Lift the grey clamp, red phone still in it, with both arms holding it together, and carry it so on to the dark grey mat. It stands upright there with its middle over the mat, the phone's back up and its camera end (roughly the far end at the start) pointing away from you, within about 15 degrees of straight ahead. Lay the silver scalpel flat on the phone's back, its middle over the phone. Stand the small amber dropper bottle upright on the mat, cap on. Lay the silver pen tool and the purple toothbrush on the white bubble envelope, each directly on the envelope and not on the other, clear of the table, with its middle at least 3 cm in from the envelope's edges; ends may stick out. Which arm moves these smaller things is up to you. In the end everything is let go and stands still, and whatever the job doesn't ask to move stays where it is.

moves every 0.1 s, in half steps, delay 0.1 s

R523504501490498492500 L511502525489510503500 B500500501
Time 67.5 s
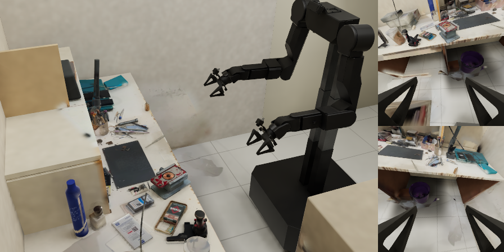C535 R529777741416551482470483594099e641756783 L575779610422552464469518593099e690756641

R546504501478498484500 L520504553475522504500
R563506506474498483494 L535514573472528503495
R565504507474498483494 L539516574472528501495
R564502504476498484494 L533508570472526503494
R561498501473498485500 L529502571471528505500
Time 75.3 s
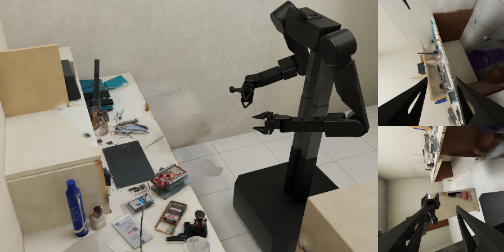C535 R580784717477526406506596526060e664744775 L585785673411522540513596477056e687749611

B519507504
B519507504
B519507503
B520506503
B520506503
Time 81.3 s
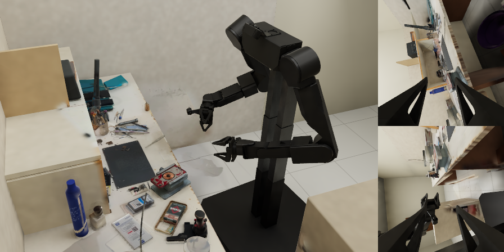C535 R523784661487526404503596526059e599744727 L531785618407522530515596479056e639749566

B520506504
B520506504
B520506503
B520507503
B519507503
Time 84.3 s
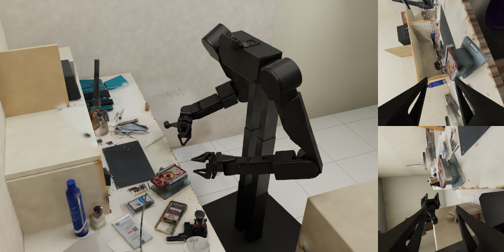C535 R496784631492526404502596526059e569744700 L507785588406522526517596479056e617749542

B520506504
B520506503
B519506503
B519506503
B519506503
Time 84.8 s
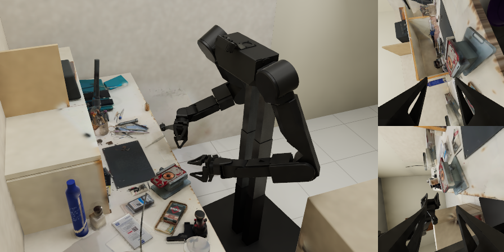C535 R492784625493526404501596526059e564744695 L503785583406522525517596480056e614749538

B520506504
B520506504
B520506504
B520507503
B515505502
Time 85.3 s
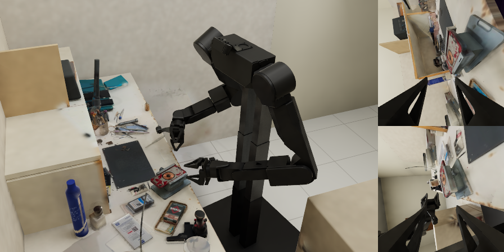C535 R487784620494526404501596526059e560744691 L499785577405522524517596480056e610749534

B510504501
B506502501
hold
hold
hold
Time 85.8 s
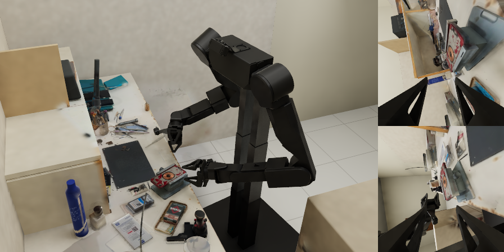C535 R485784618494526404501596526059e557744688 L497785575405522524517596480056e608750532

hold
R500520488 L490530501
R499538478 L481558500503498499500
R502538482 L483562497
R496540469 L475556506
R496546465 L469550509
R496550460 L463554507
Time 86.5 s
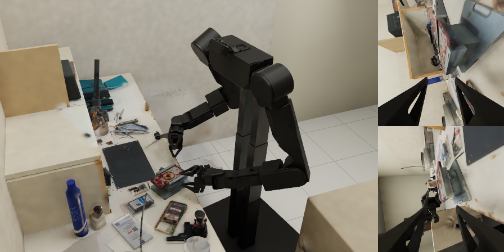C535 R486791615494527404500596527059e556746686 L493794574405521523516597480056e603752533

R498536461 L466538510
R498526466 L475528510
R495518466 L476516513
R494514471 L478512512
R495510474 L488510509
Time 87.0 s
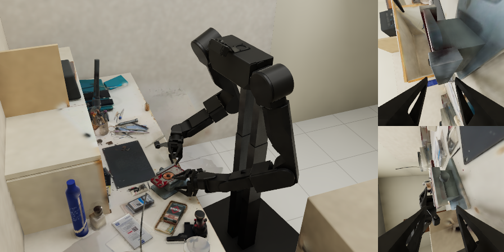C535 R486798608494527404501596527059e553749681 L486799575405521522517597480056e595755536

R496508476 L496508507
R496506476e485508493 L500508504
R494506475e484508495 L499508506
R497506477 L498504503
R492506486 L498500503
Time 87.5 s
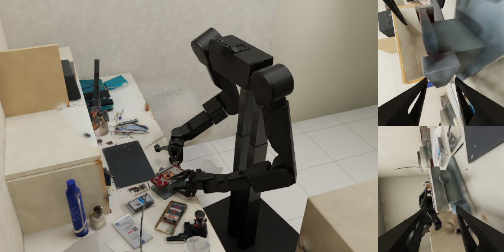C535 R487799603494526404502597526059e552750679 L485800576405522522518596480056e594755536

R492504490
R494504494
R494502494 L500500500500500500460
R494502494 L500500500500500500460
R494502494 L499500502500500500460
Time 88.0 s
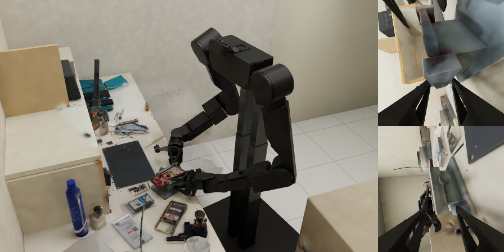C535 R486800603494526404501597526059e551751679 L485800576405522523518596480034e593755537

R494502494 L500500500500500500475
R498502496 L499500502500500500475
L500500500500500500475
R500500500500498500460
R500500500500498500460
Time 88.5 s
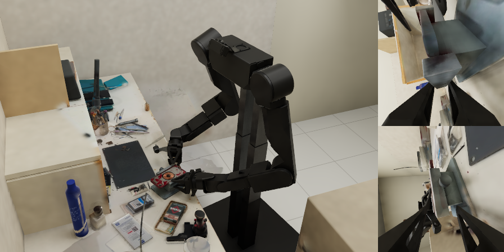C535 R485800602494526404501597526052e550751678 L485800576405522523518596480026e593755537

R498500499498500499460
R498498499498500499472
R500500500500500500472
R500498500500500500472
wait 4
R500474500 L499474502
R500450500 L499450502
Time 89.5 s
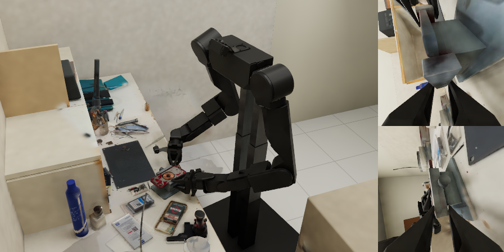C535 R485800602494527404502596527028e550751678 L485800576405523522518596480026e593755536

R484434511498504503490 L480432509501504503490
R468422518496508507490 L460414520501510510490
R449436522496510510490 L437430527501512510490
R436450524495512511490 L421446529500514512490
R434468527498512511490 L420462531501512510490
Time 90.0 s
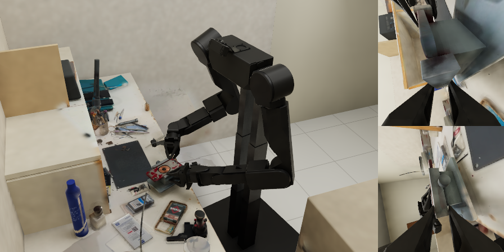C535 R480791605490528404508596527028e552750680 L478792579408526528520596479026e589755535

R433476525499512509490 L419472528502510508490
R434482527499512506490 L421476529501512506490
R437484527497512505490 L423480530501512506490
R435486526499512506490 L421480529501510506490
R435488526500512504490 L421484529501510506490
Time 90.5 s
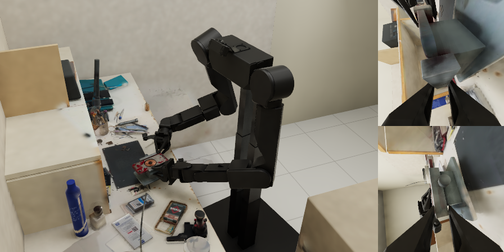C535 R466790612480528406509596527028e546751681 L461790586411525538517596477026e571756537

R435488526499512506490 L423482530501510506490
R435492526499514506490 L423486530500512507490
R438498525498514503490 L427492528501512506490
R443500524498510503490 L432494526500510504490
R460512515500506504490 L453504518501504506490
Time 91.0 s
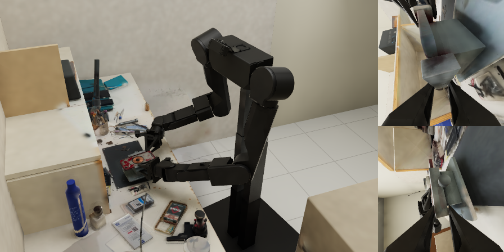C535 R453791618471528409511596526028e540753680 L446792593415524547514596476026e553754540

R476520509500504504490 L471514508
R488526504 L483520504
R488518504 L486512503
R486508501 L486502501e473488495
R485502498499502506490 L484496499e474488493
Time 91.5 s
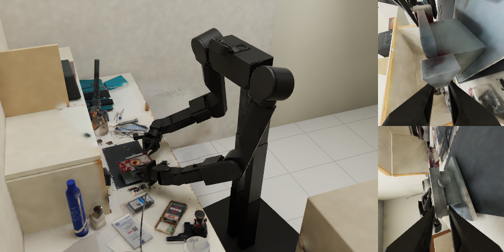C535 R451797620469528409512596525028e536753680 L442798595416524548514596477026e546752544

R485502498499502506490 L485494498497504505490
R488504500 L488498497
R490508501 L489502498
R488510500 L489504498
R488506500 L489502498
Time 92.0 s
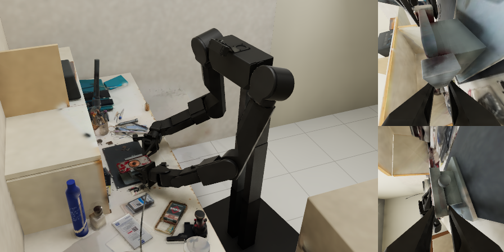C535 R450799620468526409509597524028e534754679 L441800595416522549512597477026e542751543

R488502500 L491500499
R491500499 L492500498
R491500499 L494500499
R491500499 L493500500
R491500499 L494500499
R491500499 L493500500
R491500499 L494500499
R491500499500502500527 L494500499500498500529
R491500499500502500527 L494500499500498500529
R491498499501500503523 L494500499500498500526
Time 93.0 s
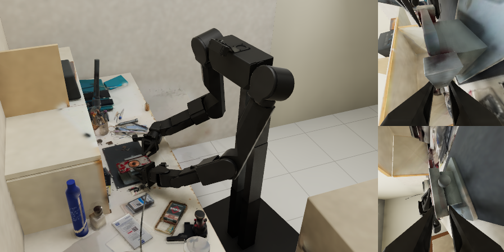C535 R449799620467526409510597524039e534754679 L441799596416521550511597477038e541750544

R501500503502500501505 L497502493498498499507
R507506507 L502508492
R509506505 L503504495
R505504503 L501504494
R514494530 L522498483
R522486556 L543492472
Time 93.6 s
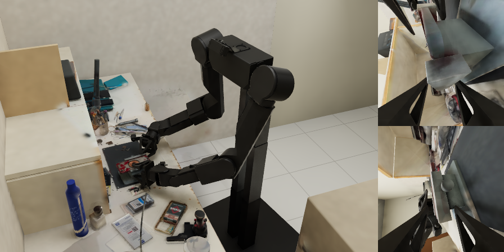C535 R448799620467526409509597524053e533754679 L440799596416522549512597477054e542750543

R527472571508494502500 L561480458
R517458567515492507500 L568482455
R507446554514490508500 L555472461503498502500
R506458539515488509500 L546466460506496501500
R506476532520486510500 L548464457507496500500
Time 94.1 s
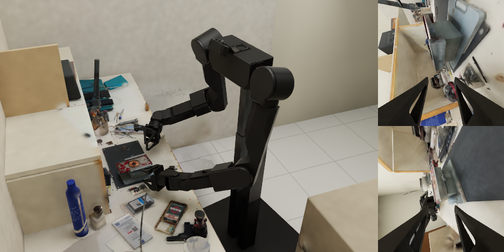C535 R452793633473533410505594533053e537749689 L452797585416524548513596475054e556753533

R509486527520486510500 L549472455
R509488524518486509500 L551474452504496500500
R510492525519486507500 L551472452506494499500
R509492524519486507500 L551472456504496498500
R510492522519486507500 L552472454503496499500e556482455
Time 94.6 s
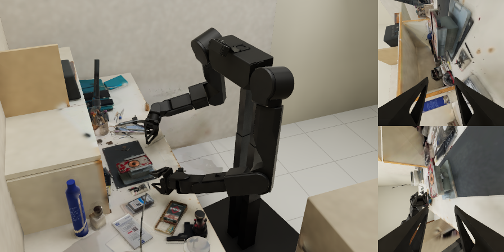C535 R453790640479547414494587549053e535745697 L463792573414525545516596477054e570751524

R512494522519484507500 L550468453504496500500
R512496519519484507500 L551476459
R511498521519484507500 L555480461504498498500
R512496519519484507500 L553476455505496496500
R512498519520486505500 L552474454
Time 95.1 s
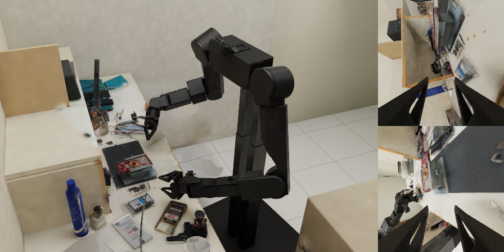C535 R454790645486560421482577562053e533740703 L474787561413526543518596479054e582746514

R513496517519484507500 L552474454503496499500
R513496517519484507500 L553474453504496498500
R512498519519484507500 L551474456504496498500
R512498519519484507500 L550474453
R512498519520484505500 L552472454504498498500
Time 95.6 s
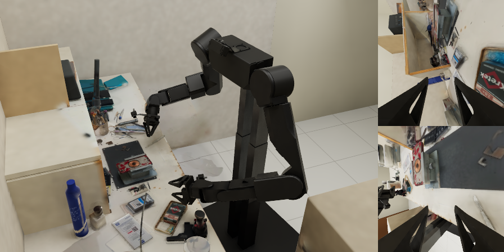C535 R455790651491573432470563572053e531736709 L486783549412527540521596481054e595739506

R511496516517484506500 L552478457503496495500
R511496516517484506496 L552476454
R512498519520484505500 L552474457504498498500
R513498517519484507500 L551478456504496498500
R511496516519484507500 L552478454
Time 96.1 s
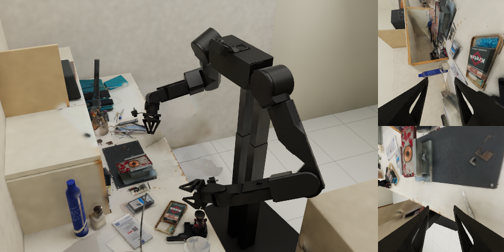C535 R456791656495584445457548577049e528732713 L497778536412529537524596483054e606729500

R515498518520484505500 L552476457502498497500
R511498516517484506500 L550478453500496496500
R513500517517484506500 L549474455502496497500
R513502520519484507500 L551476456
R513500517517486506500e491474523 L551480459502498497500
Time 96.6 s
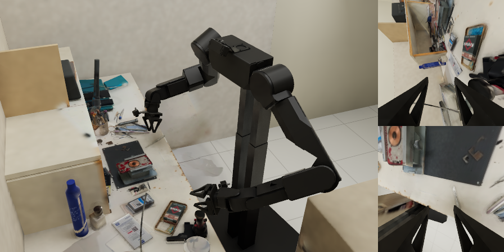C535 R457791661495592460445531578049e526728716 L508773524411530535526595485054e615718494

R512504519518484504500e489474521 L550482453500496496500
R511508523520482505500 L551478456502498497500
R512508519517486506500 L550480458502498497500
R517518522518486504500 L550482453501496494500
R516524524518484504500 L550484453503496495500
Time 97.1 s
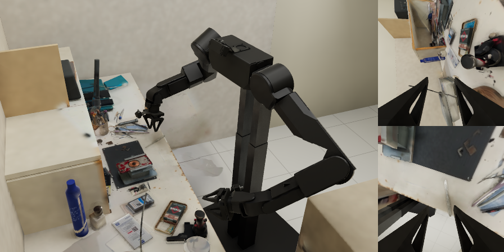C535 R458793668493597477434513574049e524724720 L519768512411531533528595487054e621705490

R515524526517486503500 L549486455500498496500
R513518520509492501500 L533498466499496494500
R514520516506496499500 L528500473501496494500
R511526521507498500500 L526494476
R512528519506498499500 L529498471
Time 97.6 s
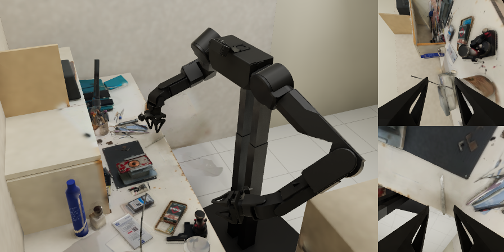C535 R458797671490598485427503569049e523722721 L527764505411532532530595489054e624696487

R513524517505498496500 L524498472
R511520516 L520500479500496496500
R508518514506500499500 L518500483
R506516513 L517498484
R508514510 L515498483
